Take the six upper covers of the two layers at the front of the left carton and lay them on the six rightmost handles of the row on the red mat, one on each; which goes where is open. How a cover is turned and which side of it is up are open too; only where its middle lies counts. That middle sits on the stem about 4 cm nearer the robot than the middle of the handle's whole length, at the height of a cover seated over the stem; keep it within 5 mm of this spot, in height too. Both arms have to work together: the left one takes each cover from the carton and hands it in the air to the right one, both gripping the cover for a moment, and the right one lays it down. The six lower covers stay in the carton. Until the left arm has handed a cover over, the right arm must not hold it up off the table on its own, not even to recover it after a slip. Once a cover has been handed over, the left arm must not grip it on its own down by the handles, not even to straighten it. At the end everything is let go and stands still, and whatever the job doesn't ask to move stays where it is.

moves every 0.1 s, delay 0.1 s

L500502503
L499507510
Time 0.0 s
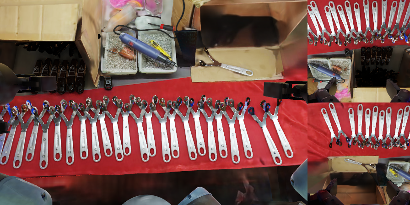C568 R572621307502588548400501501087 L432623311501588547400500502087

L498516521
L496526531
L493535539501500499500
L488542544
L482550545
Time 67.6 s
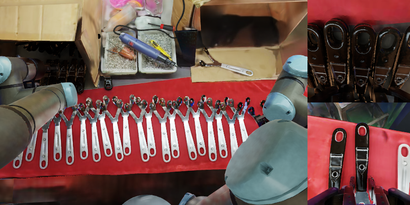C568 R604720308507595470403500476027 L399717373511586550401512500026

R500484500 L500484498
R500483500 L499481499
R500483500 L499481497
R500484500 L500482495
R500490500 L500487496
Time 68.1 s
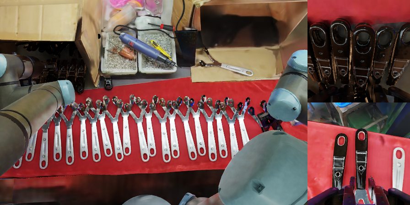C568 R604713308507595470403500476027 L399711371511586550401512500026

R500490500500500500507 L500488495
R500488500500500500507 L500488494
R500489500500500500507 L501489495
R500495500 L500494498
L500498500
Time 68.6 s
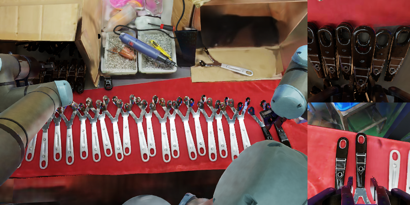C568 R604708308507595470403500476034 L399707369511586550401512500026

L500498500
L500498501
L500497501
L500497501
L500497501
L500497501
L500497501
L500498501
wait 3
L506495496500501500490
L522486483500503500490
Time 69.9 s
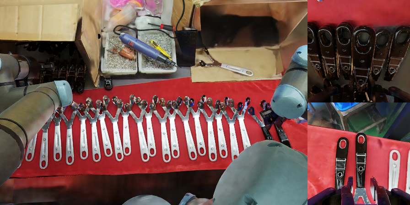C568 R604708308507595470403500476034 L399706369511586550401512500026

L544475463500505500490
L560469442500507500490
L566470427500509500490
L564477416500510500490
L555487414500509500490
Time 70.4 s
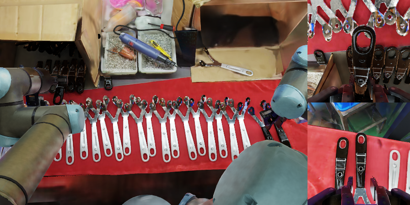C568 R604708308507595470403500476034 L423694343516586549401512512026

L543496420500508500490
L530503435499506500490
L518505458499505500490
L507504480
L501502495
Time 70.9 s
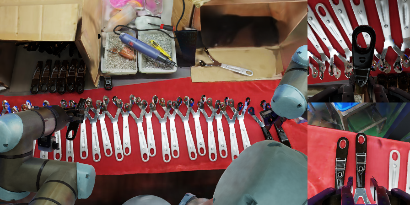C568 R604708308507595470403500476034 L436693318521586547403512521026

L500502498
L500502499
L500502499
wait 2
R498500503
R492499510501501499500
R482497520502502499500
R471496530503504499500
R460494538503505500500
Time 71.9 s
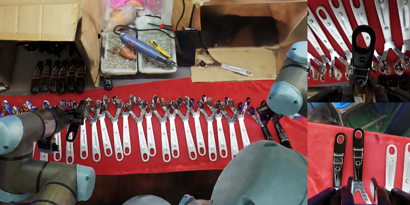C568 R598707314507596472402501479034 L437694318521586547403512521026

R449493544503506500500
R437491548503506500500
R425490549504507500500
R413489548504507501500
R402488544503508501500
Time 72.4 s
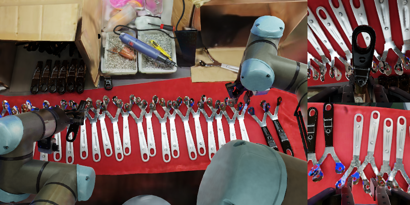C568 R573704333505597476401502488034 L437694317521586547403512521026

R392488538502508502500
R384487529501509502500
R378486519500509502500
R375485509499509501500
R375486498498509501500
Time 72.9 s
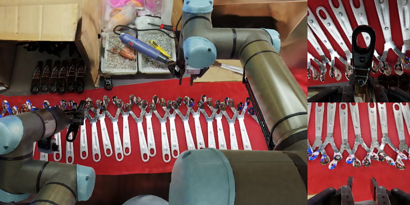C568 R522698347499597478400499501034 L437694317521586547403512521026

R377486488498509501500
R382486478497509501500
R389487471497508500500
R400488466496507500500
R412489464496506500500
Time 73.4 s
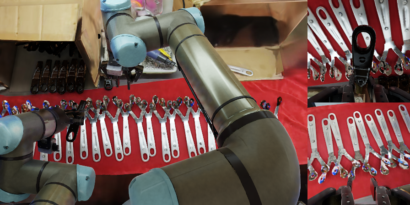C568 R469692339495596474401499514034 L437694317521586547403512521026

R426490464496505500500
R440492467497504499500
R456495474498503499500
R474497484
R489499493
